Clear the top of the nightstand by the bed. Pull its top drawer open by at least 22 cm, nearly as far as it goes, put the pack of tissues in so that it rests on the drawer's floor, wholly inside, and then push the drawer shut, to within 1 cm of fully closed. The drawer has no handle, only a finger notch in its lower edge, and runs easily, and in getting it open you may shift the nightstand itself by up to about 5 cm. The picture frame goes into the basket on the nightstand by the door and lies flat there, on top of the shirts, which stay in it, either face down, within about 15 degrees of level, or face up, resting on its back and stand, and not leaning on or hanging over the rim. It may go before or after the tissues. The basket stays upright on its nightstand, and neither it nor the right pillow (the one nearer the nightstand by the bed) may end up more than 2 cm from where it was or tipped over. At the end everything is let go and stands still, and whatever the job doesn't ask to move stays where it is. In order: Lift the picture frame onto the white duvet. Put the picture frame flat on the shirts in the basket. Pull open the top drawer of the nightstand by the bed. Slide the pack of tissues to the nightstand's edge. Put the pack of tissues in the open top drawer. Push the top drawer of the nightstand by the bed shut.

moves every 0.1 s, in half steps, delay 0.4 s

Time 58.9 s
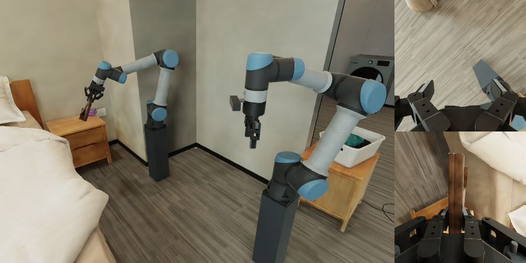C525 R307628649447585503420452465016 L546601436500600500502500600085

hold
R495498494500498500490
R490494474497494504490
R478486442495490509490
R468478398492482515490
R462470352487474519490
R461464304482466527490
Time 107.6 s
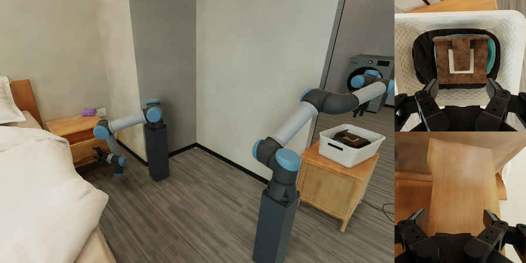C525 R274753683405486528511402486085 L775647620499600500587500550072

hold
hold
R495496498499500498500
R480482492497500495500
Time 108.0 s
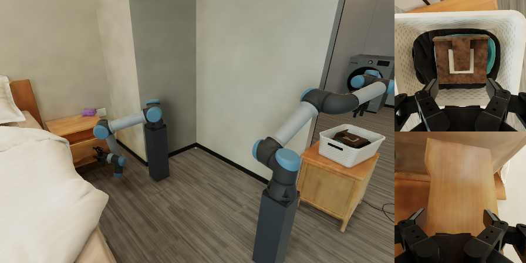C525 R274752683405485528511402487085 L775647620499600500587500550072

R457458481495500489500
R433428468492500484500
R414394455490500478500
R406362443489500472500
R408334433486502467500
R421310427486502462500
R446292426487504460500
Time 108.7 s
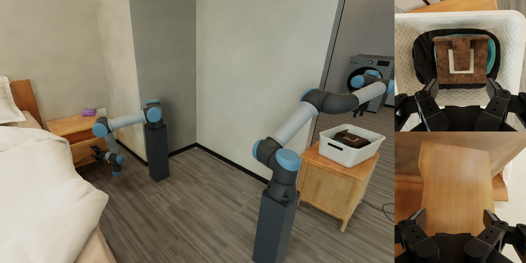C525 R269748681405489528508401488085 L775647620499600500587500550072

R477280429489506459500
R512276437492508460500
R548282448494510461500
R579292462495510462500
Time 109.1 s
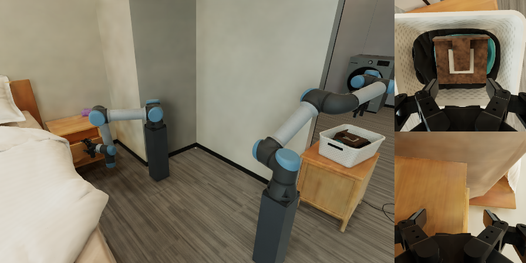C525 R258729674404503529495400494085 L775647620499600500587500550072

R604310476498510463500
R619332489500510467500
R627358501501508470500
R622384510502508477500
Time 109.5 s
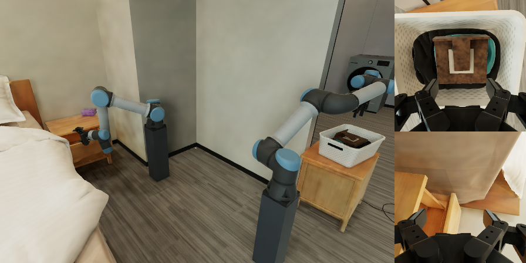C525 R257702665407520531478402498085 L775647620499600500587500550072

R606412513502506481500
R581440512502506486500
R554464510502504490500
R532480507
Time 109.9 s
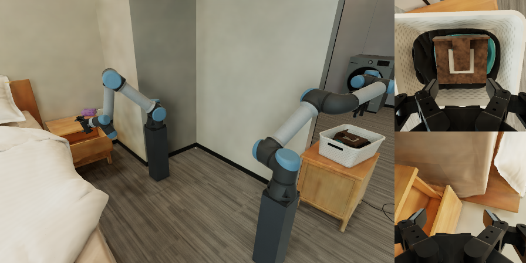C525 R270681663412533534464407500085 L775647620499600500587500550072

R517490503
R508496503
R504500500
hold
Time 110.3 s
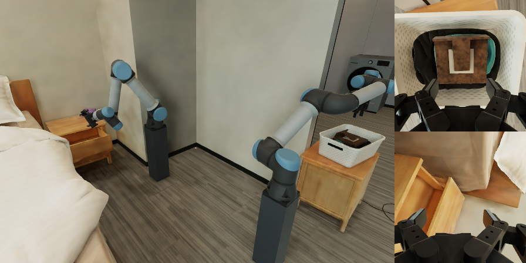C525 R280672664415539537458409500085 L775647620499600500587500550072

hold
hold
R495502503
R479508508501502497500
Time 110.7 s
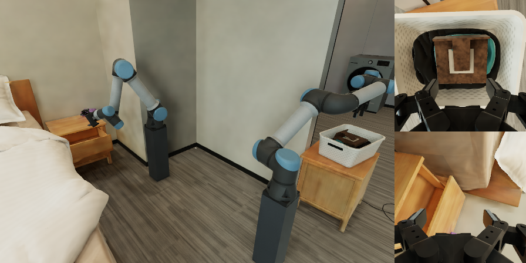C525 R282671665416539537458409499085 L775647620499600500587500550072

R455514517504504494500
R424526530507506488500
R391538546511510481500
R359548568514512473500
R333556592516516468500
R313564619515518462500
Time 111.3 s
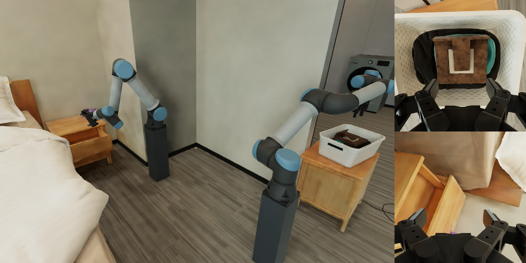C525 R280672665417540538457410499085 L775647620499600500587500550072

R298568648515520457500
R342554623510516466500
R339556649509518463500
R337558678507520459500
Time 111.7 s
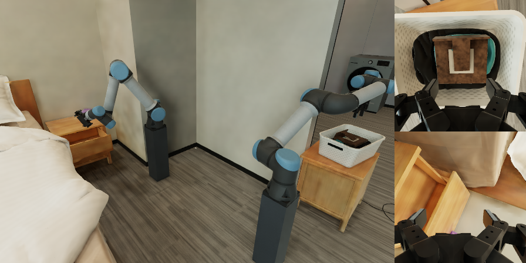C525 R265676672423545544448415497085 L775647620499600500587500550072

R372548648506516466500
R364552683505518460500
R364554719503520456500
R393544683501516464500
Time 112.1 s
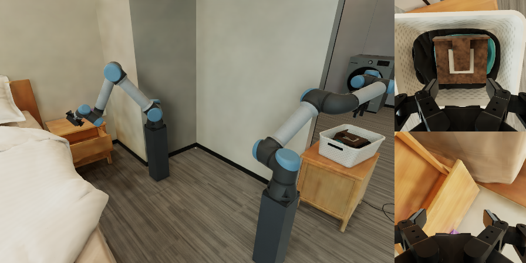C525 R243683688434554552435424497085 L775647620499600500587500550072

R393546720498518459500
R402548754494520456500
R425540709496516464500
R436540744492518460500
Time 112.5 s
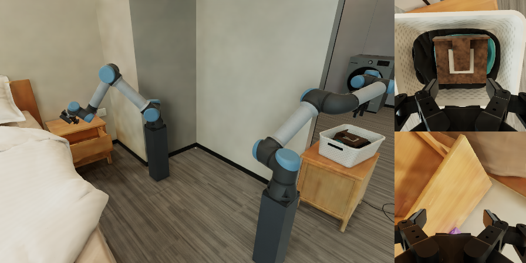C525 R227688709448562558424435501085 L775647620499600500587500550072

R451538770489520459500
R466532720491516467500
R482530748487518464500
R500528767484520461500
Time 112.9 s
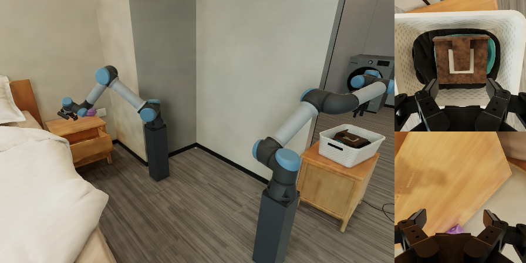C525 R215693735464570561414449508085 L775647620499600500587500550072

R505524713485516469500
R523522731483516468500
R540520739480518468500
R557518752477518467500
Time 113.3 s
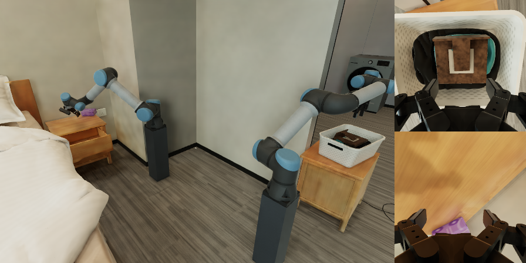C525 R210696764479577560409463516085 L775647620499600500587500550072

R551516702481514474500
R561514695482514476500
R568512683481514478500
R574510675481514478500
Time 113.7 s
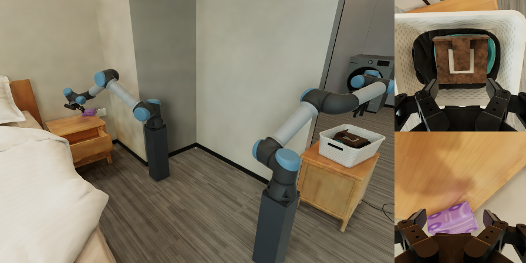C525 R211697792495583556406477525085 L775647620499600500587500550072

R575510659480514481500
R569508633483512484500
R554508598486508489500
R536510565492506493500
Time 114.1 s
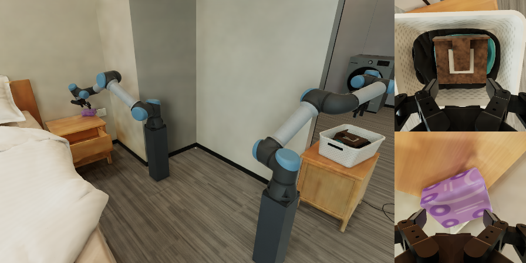C525 R218698816507587549406489533085 L775647620499600500587500550072

R521510539494502496500
R510510522
R506510513
R504510509
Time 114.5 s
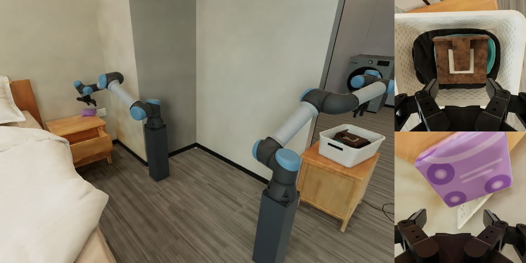C525 R226698832516589542407498538085 L775647620499600500587500550072

R503510507
R503510505
R502508504
R501506502
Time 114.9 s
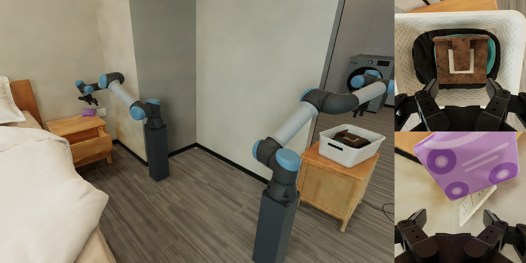C525 R228698835517590541408500538085 L775647620499600500587500550072

hold
hold
hold
hold
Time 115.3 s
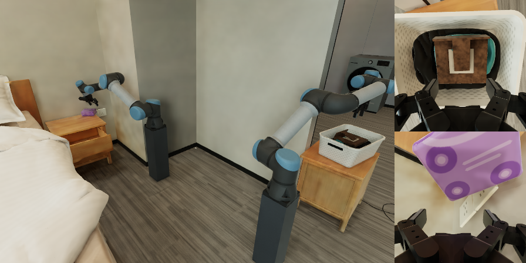C525 R228699836517590540408500538085 L775647620499600500587500550072

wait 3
R496508502502502499492
R495520504500502500492
R496524506500502500492
R495532507
R495538509500504500489
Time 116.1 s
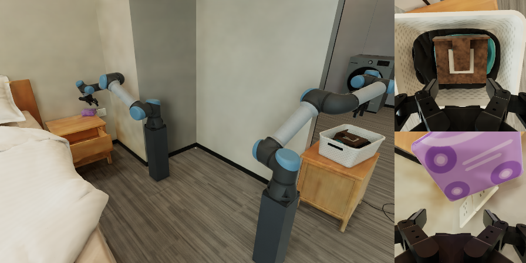C525 R228699836517590540408500538085 L775647620499600500587500550072

R495534509500502500493
R496538506500502500491
R496542506500502500491
R498536505
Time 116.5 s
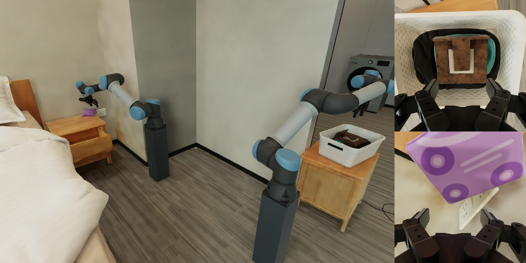C525 R228702837517590540408500539076 L775647620499600500587500550072

R499540503
R497542499
R499538498500498500500
R494530487500494500505
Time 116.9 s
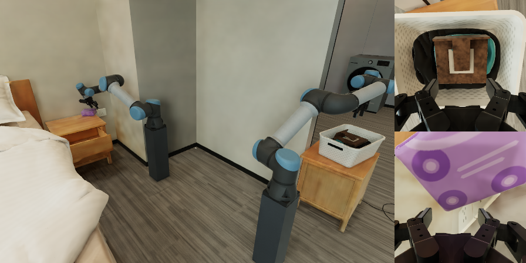C525 R227706837517590540408500540069 L775647620499600500587500550072

R491522476500490500505
R485516465498486501505
R483512460498484501505
R480506454498482501506
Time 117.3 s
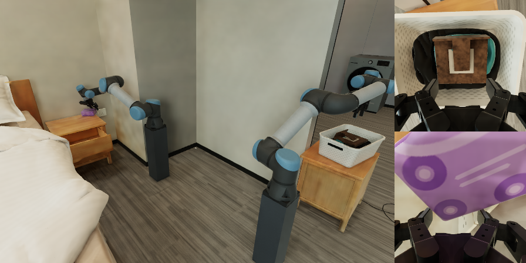C525 R227711837517590540408500540068 L775647620499600500587500550072

R479500452498482501500
R479498452498480501500
R477496453498482501500
R483494464498486501500
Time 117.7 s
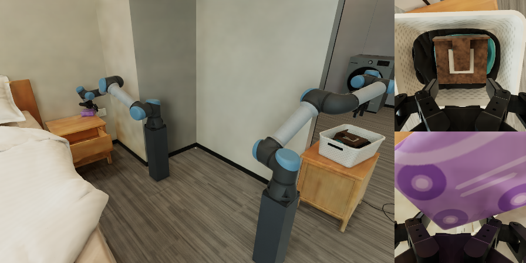C525 R226714834516590540406500535072 L775647620499600500587500550072

R483492466498486501500
R484492468498486501500
R484492468498486501500
R484492468498488501500
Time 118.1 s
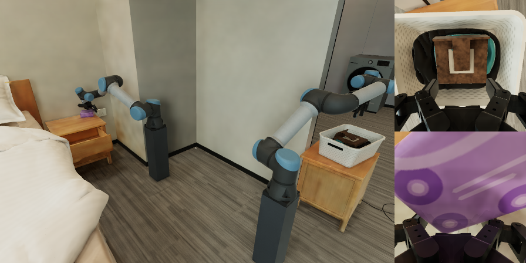C525 R224715829513591541404500528076 L775647620499600500587500550072

R484492468500488500500
R485492469500490500500
R486490476501490502500
R487490477499492503508
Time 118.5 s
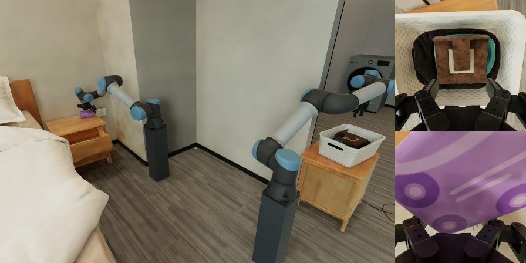C525 R222715825510591540403501523076 L775647620499600500587500550072

R488490479499492503508
R489490481499492503508
R489492481500492500508
R491492482500494500500
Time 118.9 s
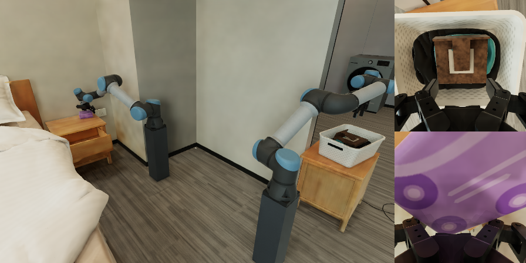C525 R221715822509591541402501519076 L775647620499600500587500550072

R492492484500494500500
R493490486
R491490486500494500500
R492490488
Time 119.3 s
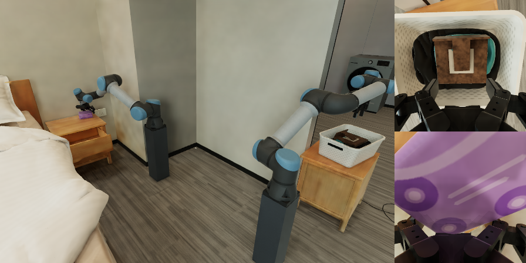C525 R220715820507591541401500516084 L775647620499600500587500550072

R492490488
R492490488499496503500
R492490488
R492490488499496503500
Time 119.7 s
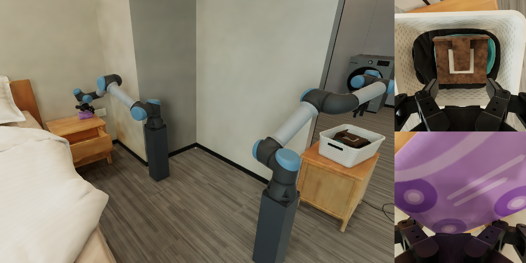C525 R219715819507591541401501514084 L775647620499600500587500550072

R494490487
R495490489
R495490489500496500500
R493490490
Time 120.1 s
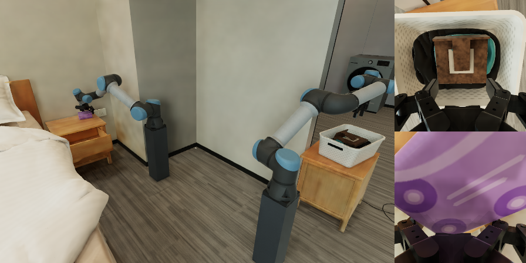C525 R219715818506591540401501513084 L775647620499600500587500550072

R493492490500494500500
R493492490
R494492492
R495490494
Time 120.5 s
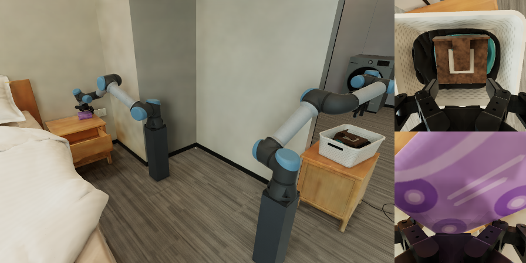C525 R219715817505591540401500512084 L775647620499600500587500550072

R496490495
R496490497
R499492498
R499494498
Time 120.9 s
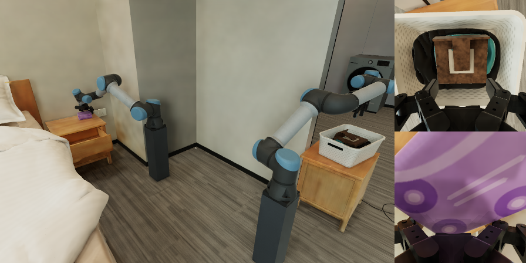C525 R218715816505591540401501510084 L775647620499600500587500550072

hold
hold
hold
hold
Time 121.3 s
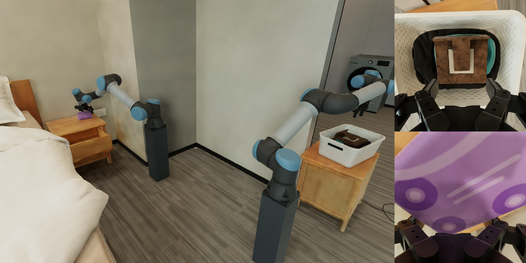C525 R218714815504591540400501509084 L775647620499600500587500550072

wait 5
R503504492
R510504466
R521502428
R537500382498498501500
R555498338
R577498305496496502500
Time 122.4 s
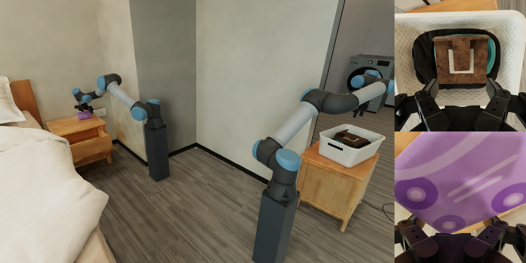C525 R218714815504591540400500510084 L775647620499600500587500550072

R598496284
R618496274496496502500
R630496282
R634496300496496502500
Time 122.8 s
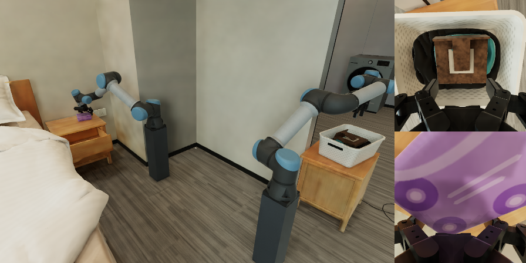C525 R222715803504592540400501509084 L775647620499600500587500550072

R623498332
R598498373
R566498417
R539498452
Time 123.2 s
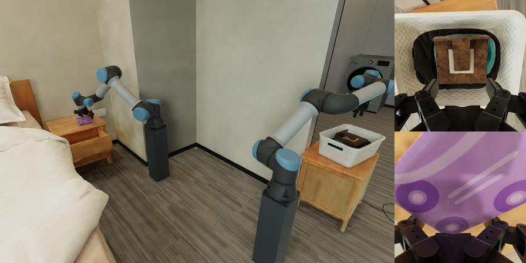C525 R235715777503592539400500508084 L775647620499600500587500550072

R519498475
R507498488
R502498495
hold
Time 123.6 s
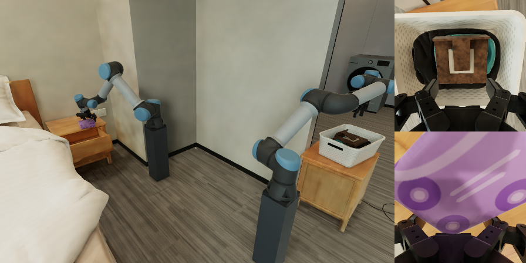C525 R247715760503593538400500507084 L775647620499600500587500550072

R496498502
R495498504
R495500504
R495500504
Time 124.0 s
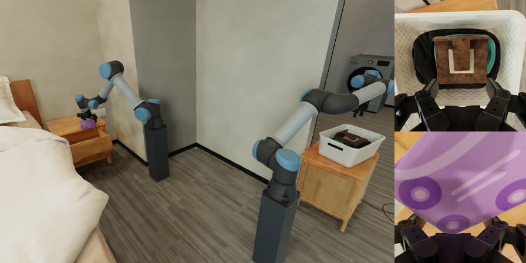C525 R249714757502593538400500507084 L775647620499600500587500550072

R497500504
hold
R501504502
R503504501
R503504501
R500472500500508509500
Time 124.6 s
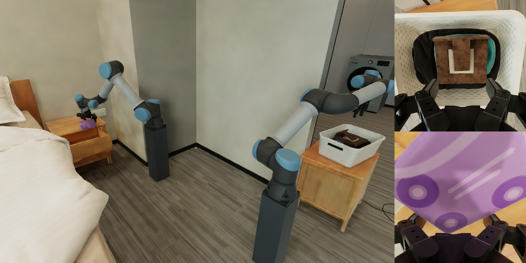C525 R249714758502593538400499507084 L775647620499600500587500550072

R493400499501526530500
R492330497503544552500
R491308495502548559500
R496342495502540550500
R498390496501526535500
R501436497501514520500
R499466498501508511500
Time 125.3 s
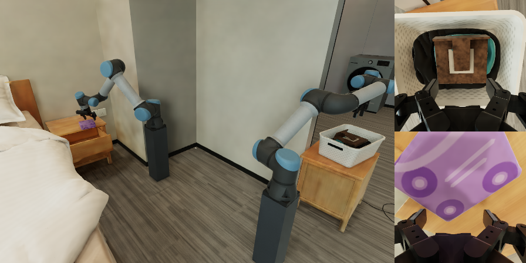C525 R248705758497592538402490515084 L775647620499600500587500550072

R499480498501504506500
R499488498
R499490498
R499494498
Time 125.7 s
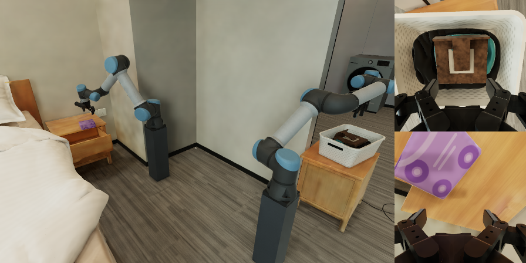C525 R247690757487591540407475528084 L775647620499600500587500550072

hold
hold
hold
hold
